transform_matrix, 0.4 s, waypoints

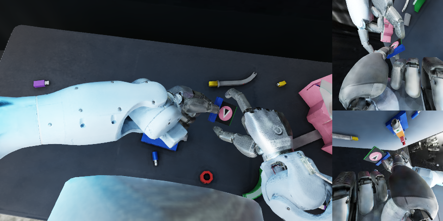R 409 -151 169, 48 52 -71, -88 32 -36, 72, tips -63 -51 200, -62 -135 201, -27 -76 98, -7 -80 92, 11 -87 83. L 427 -130 154, -16 -90 -41, 46 30 -84, 10, tips -43 87 192, -43 105 192, -22 76 100, -3 78 94, 16 85 83. Camera 201 -15 773, 33 2 -94, 5 -100 0
right matrix: -0.040 -0.878 0.476 0.409 -0.793 0.318 0.519 -0.151 -0.608 -0.357 -0.710 0.169; gripper: 0.072; thumb: -0.063 -0.051 0.200; index: -0.062 -0.135 0.201; middle: -0.027 -0.076 0.098; ring: -0.007 -0.080 0.092; little: 0.011 -0.087 0.083
left matrix: -0.876 0.455 -0.162 0.427 0.321 0.297 -0.899 -0.130 -0.361 -0.839 -0.406 0.154; gripper: 0.010; thumb: -0.043 0.087 0.192; index: -0.043 0.105 0.192; middle: -0.022 0.076 0.100; ring: -0.003 0.078 0.094; little: 0.016 0.085 0.083

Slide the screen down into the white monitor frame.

right matrix: -0.281 -0.895 0.347 0.391 -0.662 0.443 0.605 -0.136 -0.695 -0.059 -0.717 0.179; gripper: 0.075
left matrix: -0.615 0.744 -0.262 0.427 0.653 0.294 -0.698 -0.050 -0.442 -0.601 -0.666 0.184; gripper: 0.000
